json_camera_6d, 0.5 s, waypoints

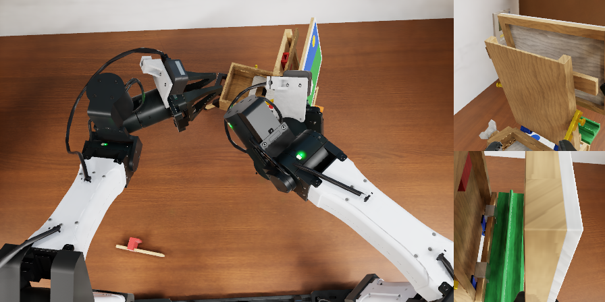R 142 -84 701, 39 -55 74, 91 11 -40, 8. L -25 -120 676, 91 -38 15, 41 84 -36, 27. Camera 896, 0 -37 -93
{"right": {"position": [0.142, -0.084, 0.701], "rotation": [-0.141, -0.825, -0.547, 0.912, 0.108, -0.396], "gripper": 0.008}, "left": {"position": [-0.025, -0.120, 0.676], "rotation": [-0.011, -0.392, -0.920, 0.413, 0.836, -0.362], "gripper": 0.027}}

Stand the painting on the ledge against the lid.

{"right": {"position": [0.139, -0.082, 0.704], "rotation": [-0.142, -0.823, -0.550, 0.909, 0.111, -0.402], "gripper": 0.000}, "left": {"position": [-0.025, -0.121, 0.674], "rotation": [-0.013, -0.384, -0.923, 0.412, 0.840, -0.355], "gripper": 0.028}}
